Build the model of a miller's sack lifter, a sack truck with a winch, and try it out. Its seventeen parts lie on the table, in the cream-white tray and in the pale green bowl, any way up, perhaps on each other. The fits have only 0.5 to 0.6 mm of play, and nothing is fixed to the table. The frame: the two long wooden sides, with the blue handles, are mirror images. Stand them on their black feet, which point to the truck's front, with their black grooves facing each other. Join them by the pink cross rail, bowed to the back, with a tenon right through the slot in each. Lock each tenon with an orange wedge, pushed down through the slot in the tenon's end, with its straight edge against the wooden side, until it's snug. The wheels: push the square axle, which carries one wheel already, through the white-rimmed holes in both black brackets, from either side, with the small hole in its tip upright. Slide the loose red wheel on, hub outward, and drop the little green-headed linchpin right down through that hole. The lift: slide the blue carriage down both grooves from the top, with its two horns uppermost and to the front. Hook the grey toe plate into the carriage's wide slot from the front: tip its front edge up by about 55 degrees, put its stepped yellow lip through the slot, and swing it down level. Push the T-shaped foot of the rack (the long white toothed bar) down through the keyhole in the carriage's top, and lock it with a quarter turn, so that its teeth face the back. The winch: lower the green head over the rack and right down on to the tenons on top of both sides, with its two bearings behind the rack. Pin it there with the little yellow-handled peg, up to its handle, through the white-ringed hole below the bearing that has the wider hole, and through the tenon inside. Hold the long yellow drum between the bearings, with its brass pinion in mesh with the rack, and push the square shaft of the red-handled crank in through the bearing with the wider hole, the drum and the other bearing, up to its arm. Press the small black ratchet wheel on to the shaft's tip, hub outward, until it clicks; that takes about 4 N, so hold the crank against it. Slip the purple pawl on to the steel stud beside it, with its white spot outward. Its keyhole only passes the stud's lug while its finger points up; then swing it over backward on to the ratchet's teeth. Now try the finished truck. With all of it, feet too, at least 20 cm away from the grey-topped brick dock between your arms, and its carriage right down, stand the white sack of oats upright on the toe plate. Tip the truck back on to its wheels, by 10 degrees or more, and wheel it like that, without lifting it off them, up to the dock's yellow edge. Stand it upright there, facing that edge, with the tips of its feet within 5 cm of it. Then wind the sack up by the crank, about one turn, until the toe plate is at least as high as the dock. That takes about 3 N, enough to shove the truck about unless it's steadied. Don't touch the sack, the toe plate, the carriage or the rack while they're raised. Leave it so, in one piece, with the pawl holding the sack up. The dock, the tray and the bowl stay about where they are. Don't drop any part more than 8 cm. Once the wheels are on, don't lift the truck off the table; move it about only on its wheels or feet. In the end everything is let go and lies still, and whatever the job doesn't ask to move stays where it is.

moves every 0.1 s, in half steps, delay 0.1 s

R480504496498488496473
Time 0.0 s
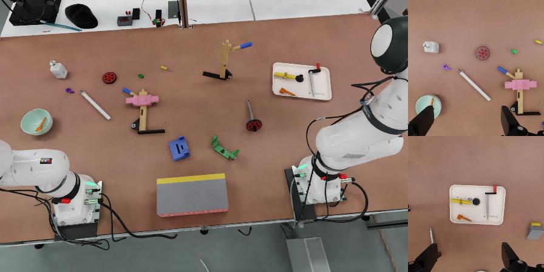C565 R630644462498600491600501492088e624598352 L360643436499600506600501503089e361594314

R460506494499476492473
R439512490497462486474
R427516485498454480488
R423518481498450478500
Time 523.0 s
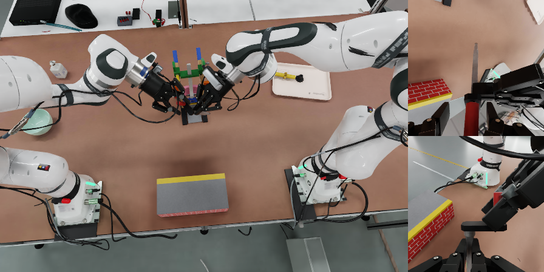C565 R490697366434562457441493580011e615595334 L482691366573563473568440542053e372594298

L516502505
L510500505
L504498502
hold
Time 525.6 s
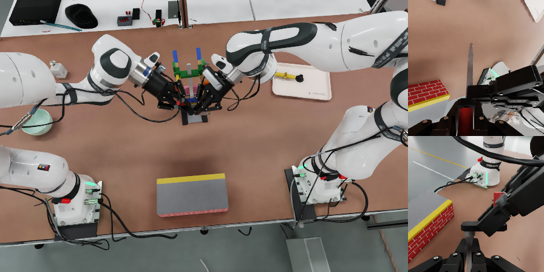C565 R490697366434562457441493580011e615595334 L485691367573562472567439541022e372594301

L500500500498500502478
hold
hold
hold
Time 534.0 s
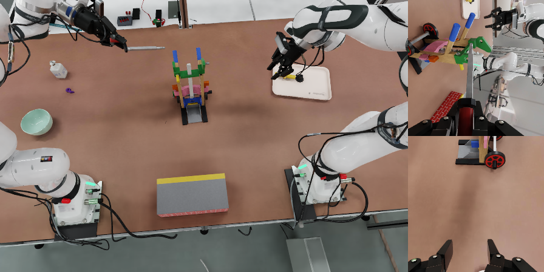C565 R576715427458590490481502598052e629594333 L424667425585537462538408495022e358602339

R605562580509532467500 L498528540493510511490
R605564582509532467500 L494520518493510511490
R603566584509532465500 L488512505493508511490
R603568588509530465500 L482510498493506511490
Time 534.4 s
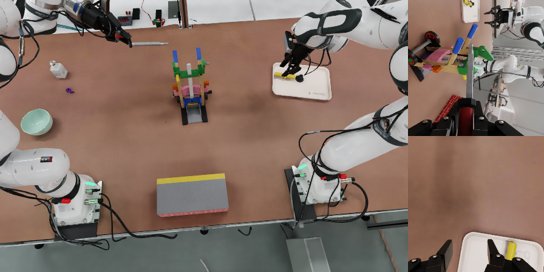C565 R593723437473596500498499600052e626595338 L426670432584536460537407495022e358607348

R597574585509530465500 L478510494493506511490
R593580585509530467500 L478512494493506511490
R579588577509530469500 L482510496495506510490
R568596568509528471500 L486508501495504506490
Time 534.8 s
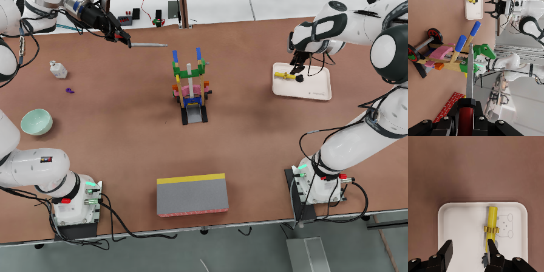C565 R608733448490599507514494599052e620597349 L425670432582538458540409495022e358607349

R546592552506520476500 L492504501
R529584539505512484500 L496502502
R514554527505504490500
R502528520504502496500
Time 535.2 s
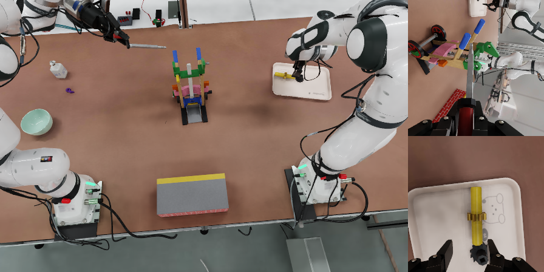C565 R616746454503600509524491597052e614602360 L424671432581539456542409497022e357608350

R495508516
R491498511
R491496509
R491498507
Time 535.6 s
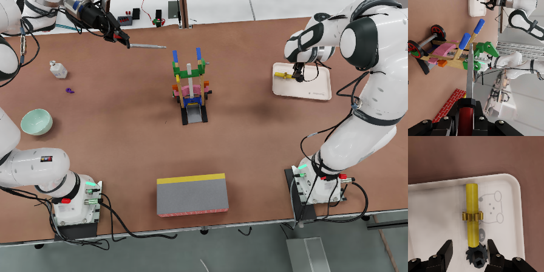C565 R617748455504599509523490597052e612604363 L424671432581539456542409497022e357608350

R491500505
R494500501
hold
hold
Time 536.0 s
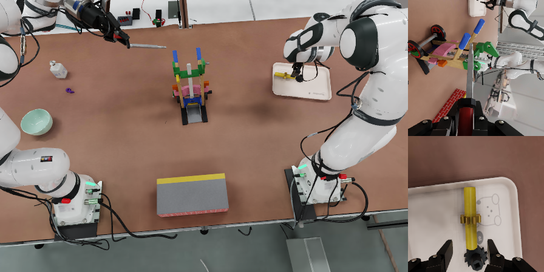C565 R616748456504599511524489596052e612604363 L424671432581539456542409496022e357608350

hold
R502502496
R500502496
hold
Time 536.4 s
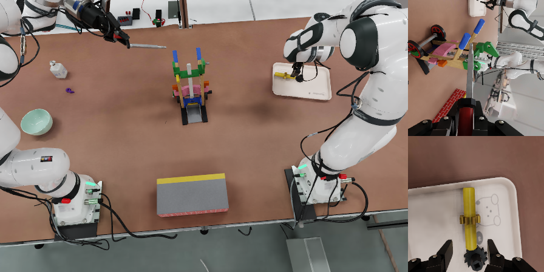C565 R616748456503599511525489596052e612604363 L424671432581539456542409496022e357608350

hold
hold
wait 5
R502496504492498501483
R503492508482498504483
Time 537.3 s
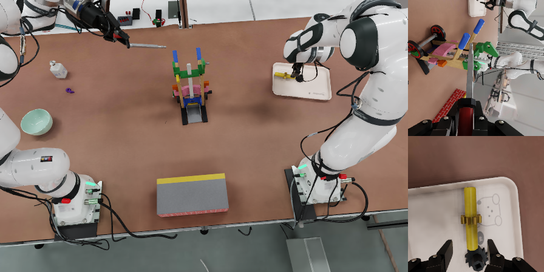C565 R616748456503599511525489596052e612604364 L424671432581539456542409496022e357608350

R505486516467498509483
R505480529455498510500
R508480541449498511500
R510486547447498511500
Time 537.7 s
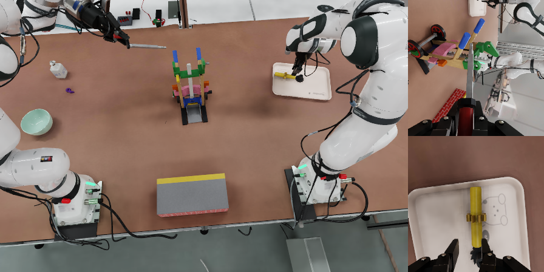C565 R616745455498600496524505597035e613605366 L424671432581539456542409497022e357608350

R510500547449498509500
R508508545449498507500
R505520535463498505500
R504526524476498502500
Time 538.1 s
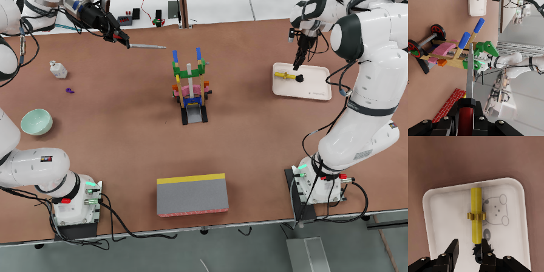C565 R617742459491596472522529593035e612612377 L424671432581539456542409497022e357608350

R503528512486498499500
R500520500488500499500
R500512496490500499500
R502506496492500499500
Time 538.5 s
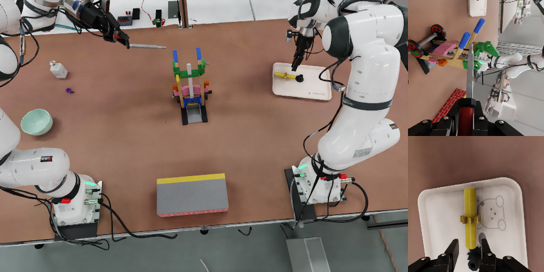C565 R616747461491594466521535591035e612619384 L424671432581539456542409497022e357608350

R504500498494500499500
R504498500494500499500
R504498500
R504498500494500499500
R504498500494500499500
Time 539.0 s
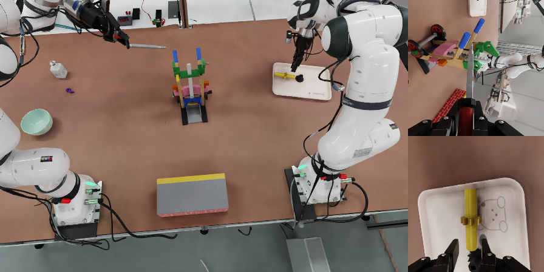C565 R616748461491593465521536591035e611619384 L424671432581539456542409497022e357608350

R506498503
R506500505
R504500504
hold
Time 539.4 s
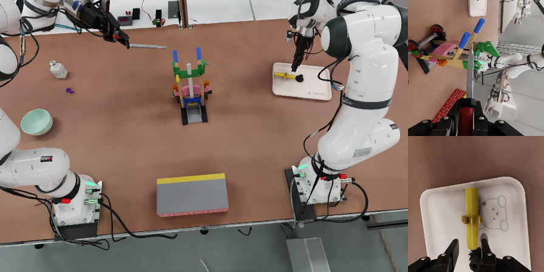C565 R617748461490593463521538590035e612620385 L424671432581539456542409497022e357608350

hold
hold
hold
hold
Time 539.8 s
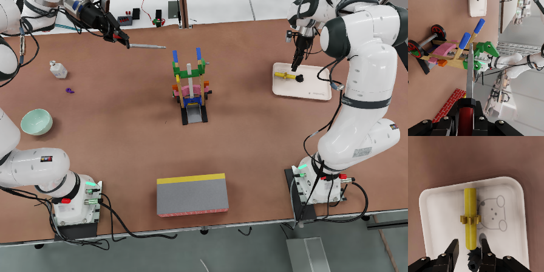C565 R617748461490592463521538590035e612621386 L424671432581539456542409496022e357608350

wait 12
R501510492
R499520488
R497530484
R497538484
R497536490
R495538493
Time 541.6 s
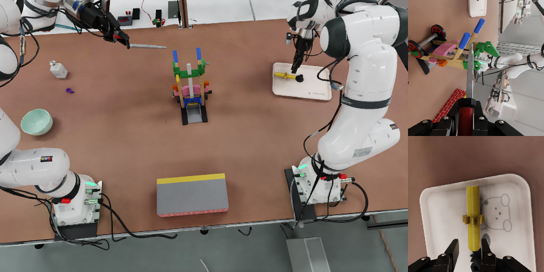C565 R617750459491592462521539589035e611621386 L424671432581539456542409496022e357608350

R494536495502500498500
R494538497
R496534502
R496534502
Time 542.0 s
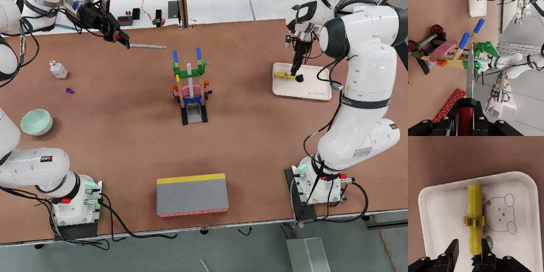C565 R616752457491592461521540589035e611621386 L424671432581539456542409496022e357608350

R496536502
R496538500
R494536501
R494530503
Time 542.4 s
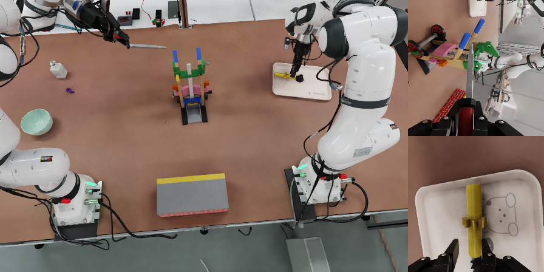C565 R616754456492592461521540589035e611622386 L424671432581539456542409496022e357608350

R495524506
R495522506
R495520506
R496518504
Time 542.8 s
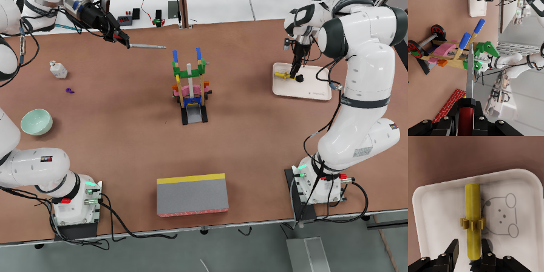C565 R616756456492592462521539589035e610622387 L424671432581539456542409496022e357608350

R494514503
R496508504
R496502502
hold
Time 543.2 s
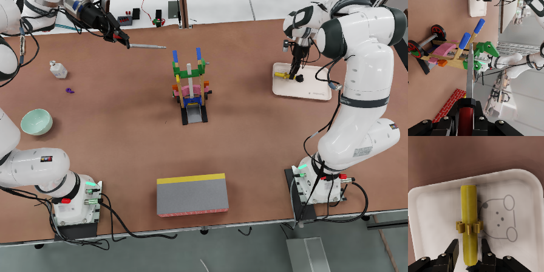C565 R616758456492592462522539590035e610623387 L424671432581539456542409496022e357608350

R500496502
R500496502
R500496502
R500496502
R500496502
R500496502
R500496502
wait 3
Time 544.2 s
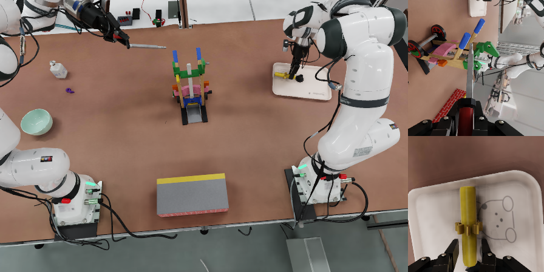C565 R616758457491592463522538590035e610623387 L424671432581539456542409496022e357608350

R500498498500500500464
R500498498500500500464
R500498498500500500465
R500498498500500500478
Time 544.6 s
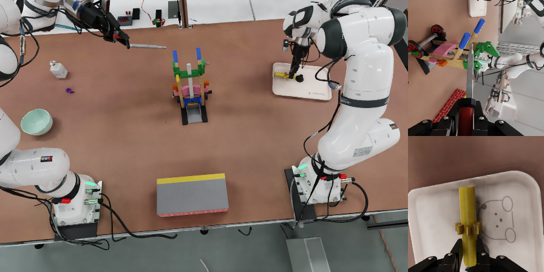C565 R616758457491592463522538590022e610623387 L424671432581539456542409496022e357608350

R500498498500500500478
R500498498500500500478
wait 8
R500490498
R500480498
R502464496
R503450494
R503444492
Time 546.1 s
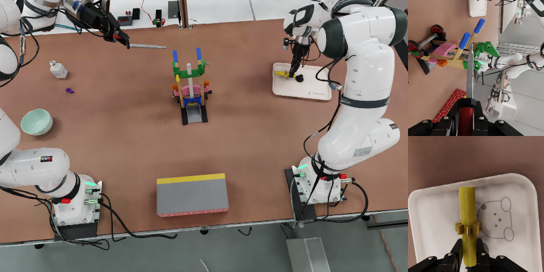C565 R615756458491593464522537590022e610622386 L424671432581539456542409496022e357608350

R503444490
R505462488
R507480487
R509494487496498496490
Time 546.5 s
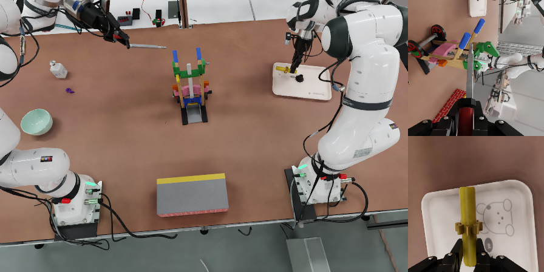C565 R614748458489593464521537590022e611619384 L424671432581539456542409496022e357608350

R511500487497498494490
R511500489497498494490
R509498495
R504496498
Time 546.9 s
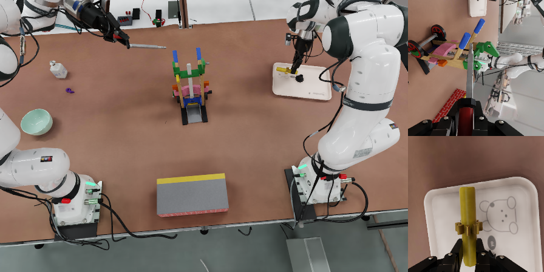C565 R615748457491592463521538590021e611618383 L424671432581539456542409496022e357608350

R502496502
R500496502
hold
hold
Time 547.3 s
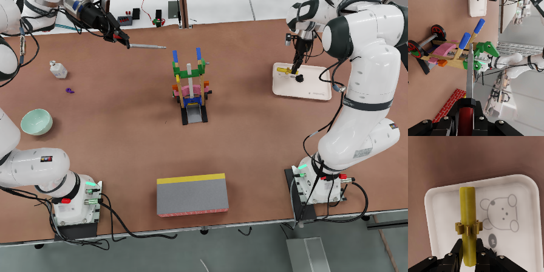C565 R616748456492592463521538590021e611618383 L424671432581539456542409496022e357608350

hold
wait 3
R476478498502498500490
R451456492504496500490
R417428487508494501490
